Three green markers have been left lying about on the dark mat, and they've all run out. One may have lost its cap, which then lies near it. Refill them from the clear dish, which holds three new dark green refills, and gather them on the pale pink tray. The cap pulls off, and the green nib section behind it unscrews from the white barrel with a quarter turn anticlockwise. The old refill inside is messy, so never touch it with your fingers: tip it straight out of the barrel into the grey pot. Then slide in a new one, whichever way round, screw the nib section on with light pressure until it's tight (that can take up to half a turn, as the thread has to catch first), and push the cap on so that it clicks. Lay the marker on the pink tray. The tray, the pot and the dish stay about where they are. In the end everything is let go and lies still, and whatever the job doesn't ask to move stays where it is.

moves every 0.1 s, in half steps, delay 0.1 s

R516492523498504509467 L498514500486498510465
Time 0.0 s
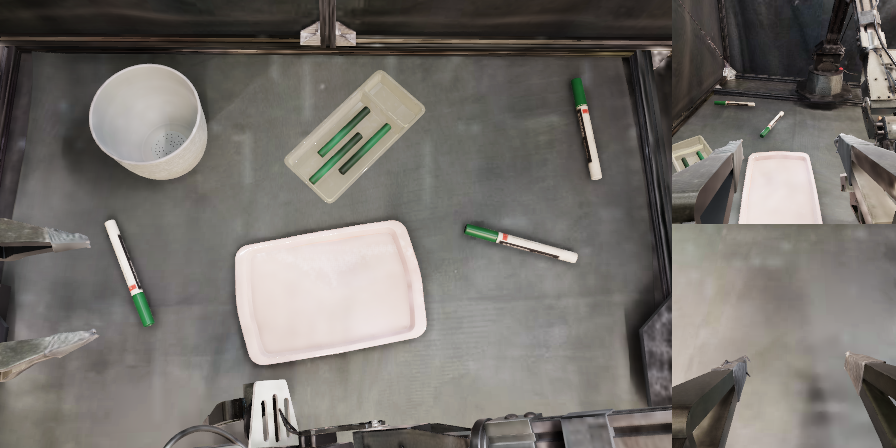C576 R468666221424565496493498600065 L454611260599502515515495401065

R530486546494510518467 L494530500473496517465
R537468563490510527479 L494536500465494523478
R536458567487510530500 L496530499463494524500
R539458564485508531500 L496524499464492521500
R540460562483506529500 L496524501464490521500
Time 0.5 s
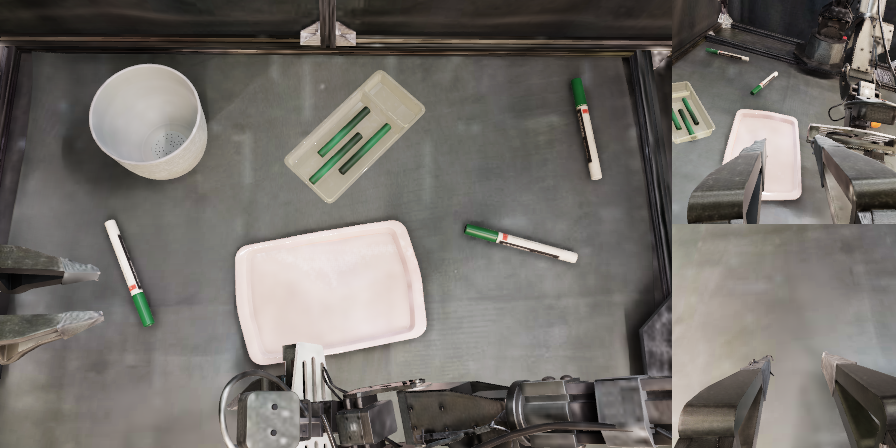C576 R475665233416553498502505600032 L452620259596523515521473406031

R540458562480506526500 L497526503465486523500
R541462564477504524500 L497524505467484523500
R543462563475504523500 L497524505469484522500
R545466563474504521500 L497524505471484524500
R545466563472504519500 L497526503471484524500
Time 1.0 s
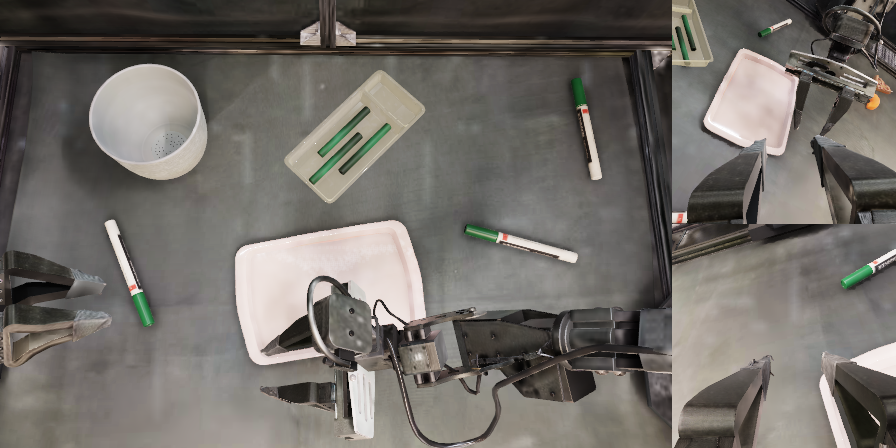C576 R484659247408538495505524597032 L450628259588546515539452421031

R544468561470502520500 L497526505471482524500
R546470561468502518500 L500526506473480523500
R546470561467502517500 L500526506473478523500
R546472559467500515500 L497526505473478523500
R548472560467500515500 L497524505475478523500
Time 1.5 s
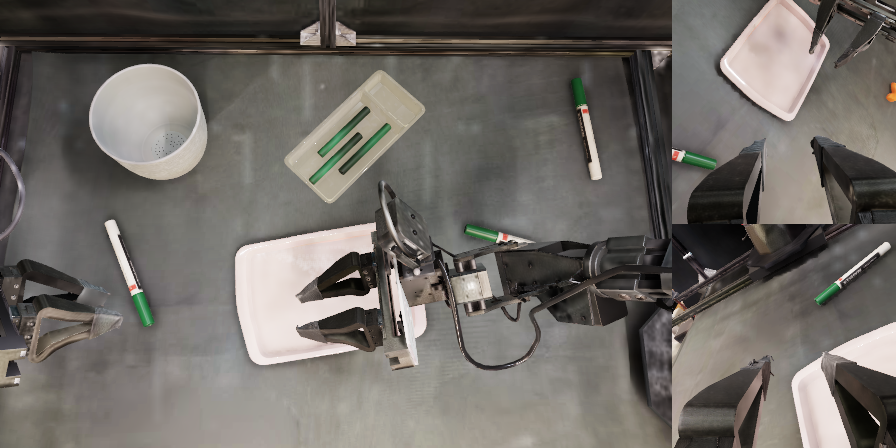C576 R493653262404524489503549587032 L449636259574566514560445442031

R548476560466498513500 L497524505475474523500
R548480558466498513500 L500526506475474523500
R548484558468496510500 L500526506477474524500
R550486558467496508500 L500526506479472524500
R550486558468494506500 L498526507479470524500
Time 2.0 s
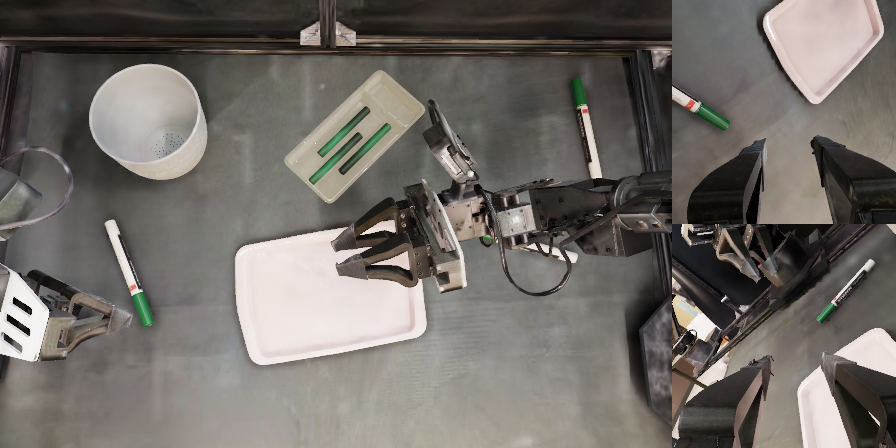C576 R505646277402511483496572569032 L448645259554583512582451472031

R544482561471494507500 L500526506481472523500
R529488540483496504500 L500526506484470525500
R513496517492496502500 L500526506484470525500
L499526504485470524500
L499528504485470524500
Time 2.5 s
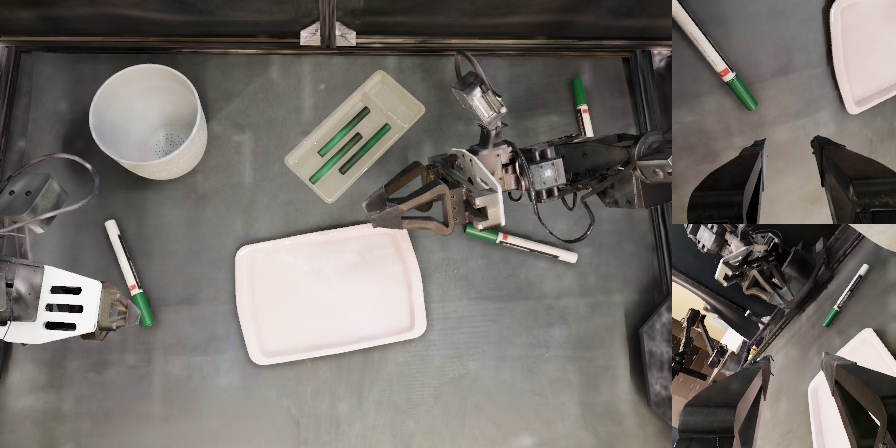C576 R510644283402507480493579561032 L447653259533594508595467499031

L497528505487468524500
L497528505488466526500
L501514506494478516500
L502512508495482514500
L502512508495480514500
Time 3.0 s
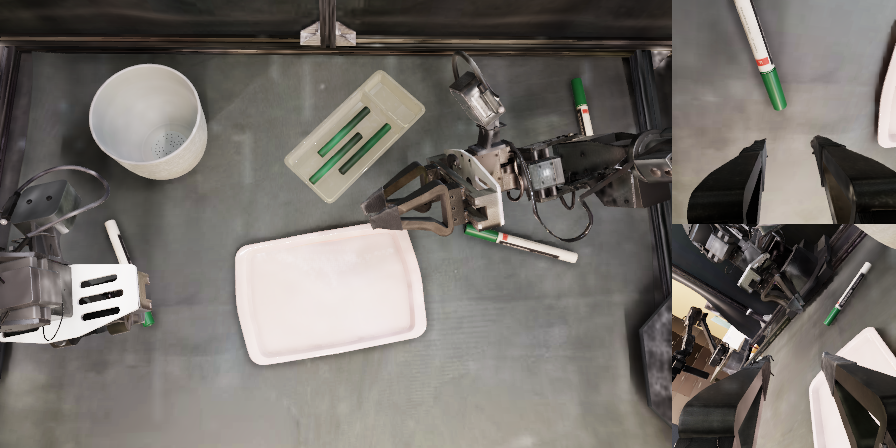C576 R510644283402507480493579561032 L446659259517598505597483519031

L501514506496480516500
L503504505498488509500
L503502505500490506500
L504504507498488509500
L504506507498486509500
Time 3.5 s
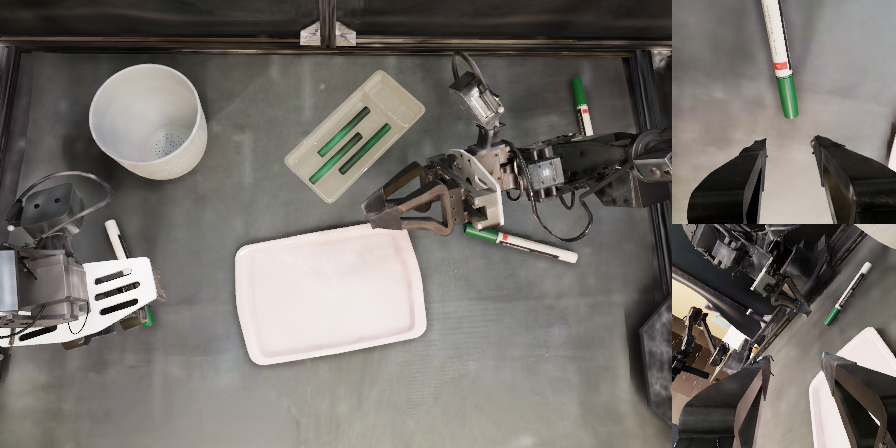C576 R510644283402507480493579561032 L446664260505600503595494532031

L503508505499484511500
L503506505498486509500
L505500505499492504500
L508494506
L506492507
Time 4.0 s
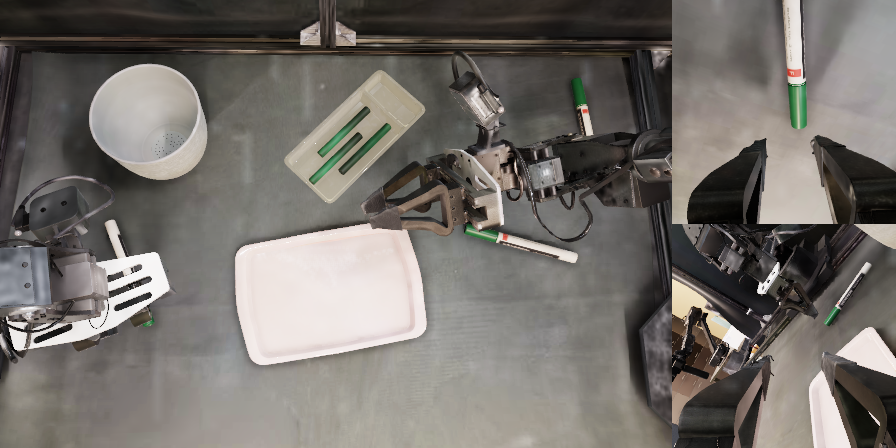C576 R510644283402507480493579561032 L445666260499600502593500538031

L508490506
L505492505
L507490504
L505492503
L505494503
L502496501
L502496501
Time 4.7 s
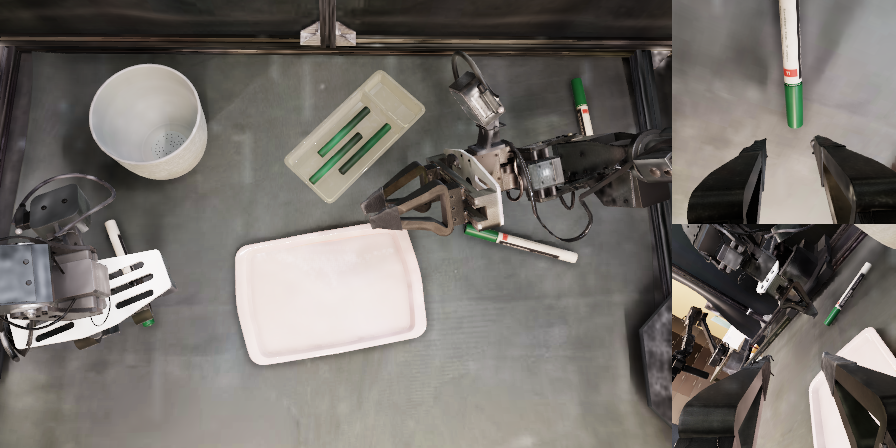C576 R510644283402507480493579561032 L446665261500600502592500539031

hold
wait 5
L499504504
L500506508
L499508513500498500500
L498510515
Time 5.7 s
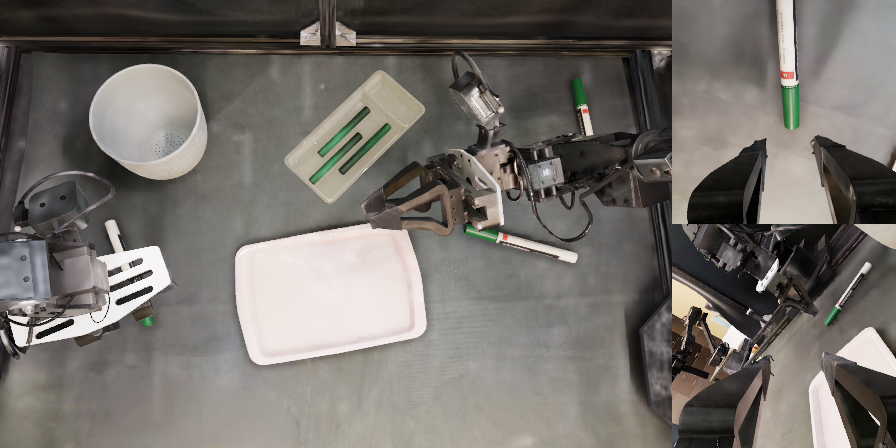C576 R510644283402507480493579561032 L446665262501600502592498540031

L497516511
L496518509500498502500
L496520507
L493522506
L490524502
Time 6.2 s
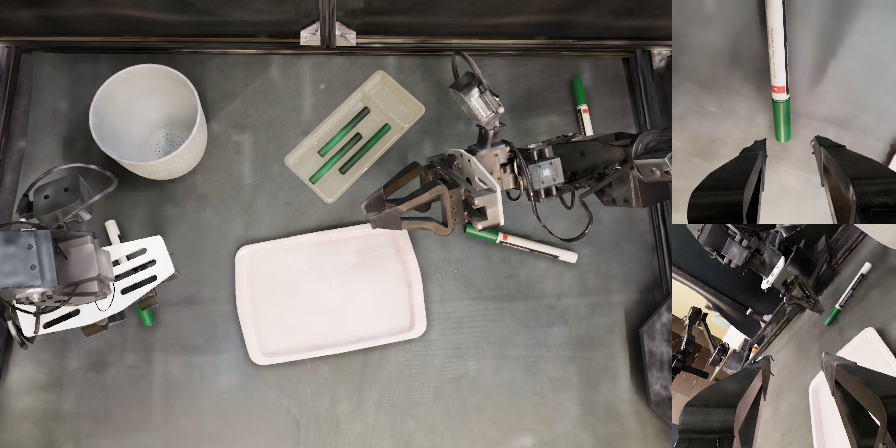C576 R510644283402507480493579561032 L448667265502600503591497541031

L488526501
L487526499
L485528498
L484528496
L484528496
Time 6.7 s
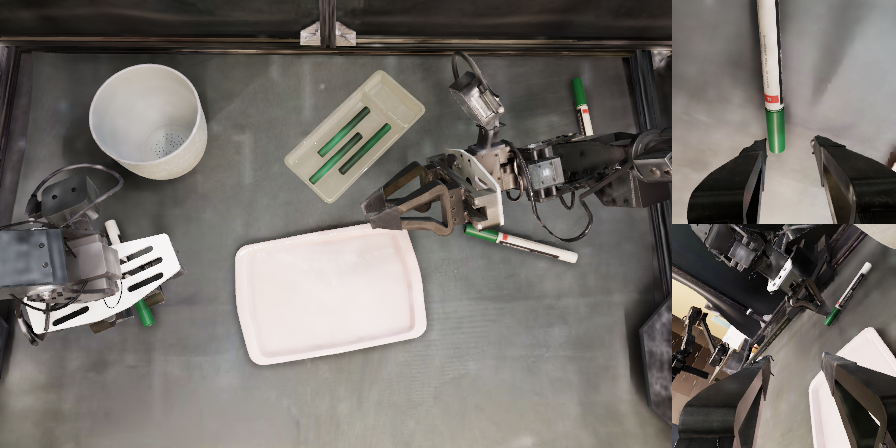C576 R510644283402507480493579561032 L448670265502600503591497541031

L483528496
L483528496
L483526496
L484526496
L484526496
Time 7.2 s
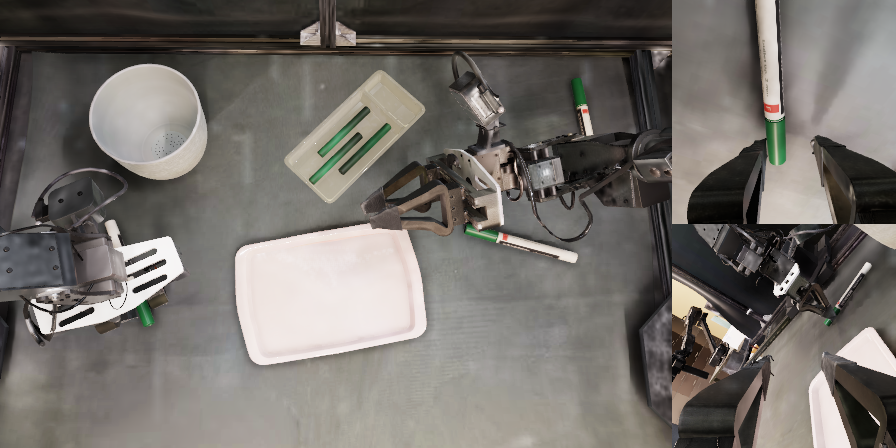C576 R510644283402507480493579561032 L448674265502600503591497541031

L484528496
L483528496
L483526496
L482526494
L500500500500500500500
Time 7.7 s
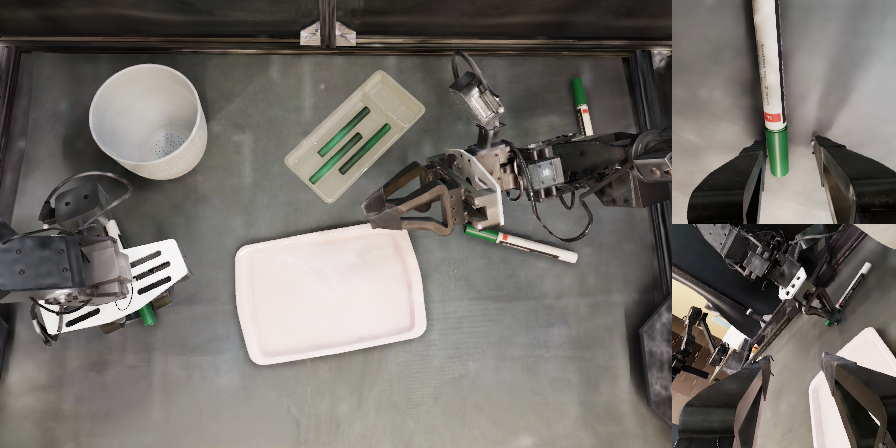C576 R510644283402507480493579561032 L448676265502600503591496541031

L500500500
L498500499
L496502499
L496502499500500500469
L498502499500500500469
L498502499500500500483
L498502499500500500488
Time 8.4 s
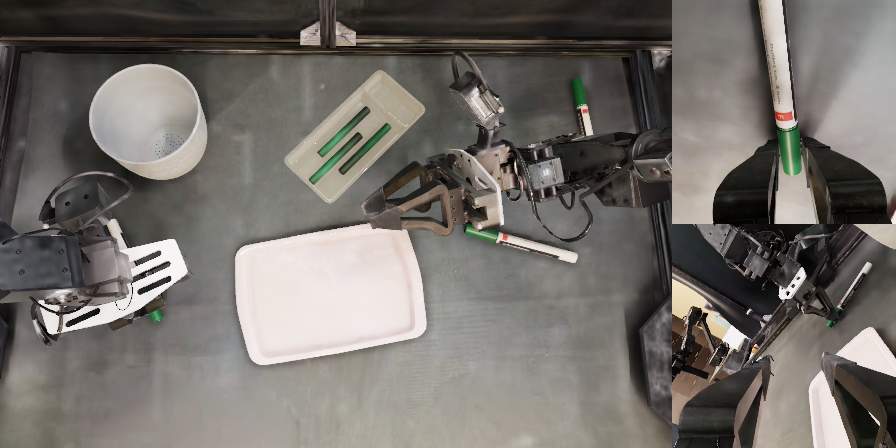C576 R510644283402507480493579561032 L448676266502600504591496541013

L496502499500500502488
L495502497499500502488
L498474499500504502490
L498446499500506502490
L504440499500522500490
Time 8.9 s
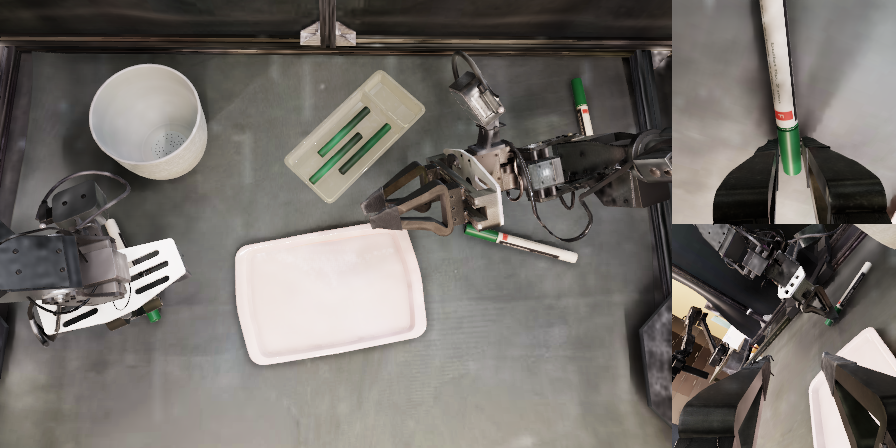C576 R510644283402507480493579561032 L447672265501600504591498541013

L511446501500536498490
L515456502500542500490
L519458503502544500490
L522460505501546498490
L526460504501546498490
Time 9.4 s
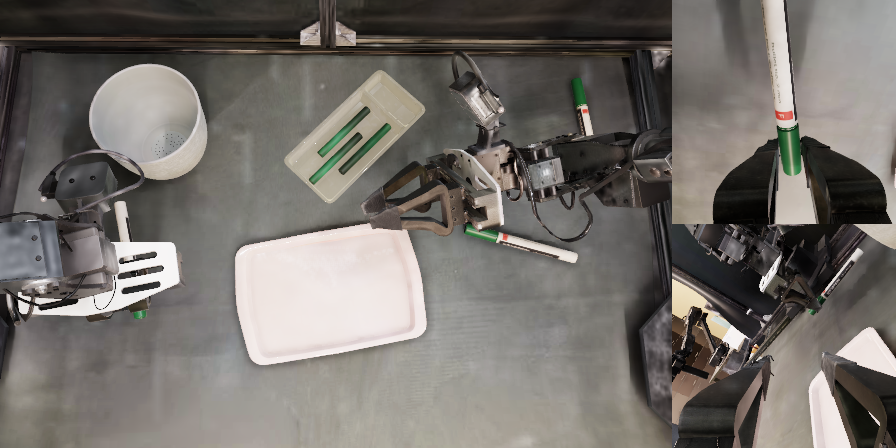C576 R510644283402507480493579561032 L448663265501600503600498508013

L528462505501546498490
L532462504502546500490
L534464506502546500490
L534466506500546500490
L534470506500546500490
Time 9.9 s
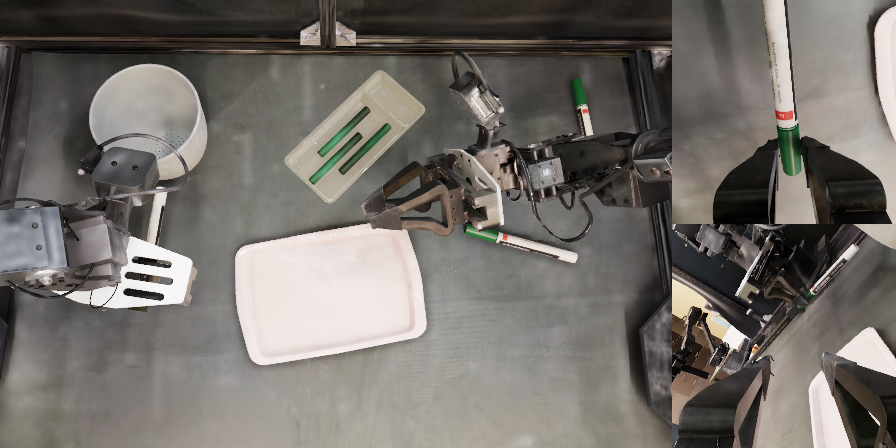C576 R510644283402507480493579561032 L452656266502600504596499473013

L535472508500544500490
L535474508500544500490
L536474505500546500490
L538472505500546498490
L538472505500546498490
